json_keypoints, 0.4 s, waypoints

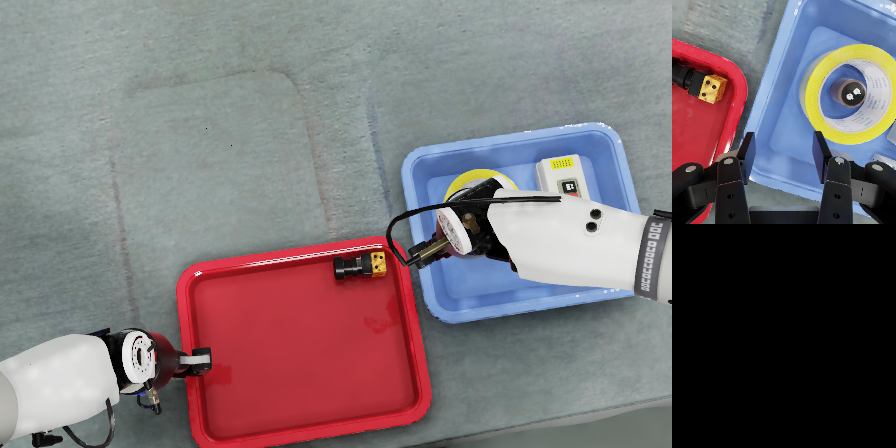R 422 -153 114, 11 0 -99, 32 -95 3, 50. L 334 216 28, -2 -26 -97, -8 -96 26, 18. Camera 191 43 1159, 26 -5 -96, -19 -98 0
{"right": {"points": [408.4, -153.0, 233.1, 410.6, -119.4, 112.7, 433.2, -186.0, 115.1]}, "left": {"points": [336.5, 247.4, 143.5, 332.2, 198.2, 32.5, 335.4, 234.6, 22.7]}}

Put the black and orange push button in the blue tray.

{"right": {"points": [415.6, -73.6, 232.7, 434.7, -39.7, 113.8, 428.9, -110.3, 113.8]}, "left": {"points": [336.7, 247.5, 143.4, 333.3, 206.9, 30.1, 334.9, 226.1, 24.9]}}
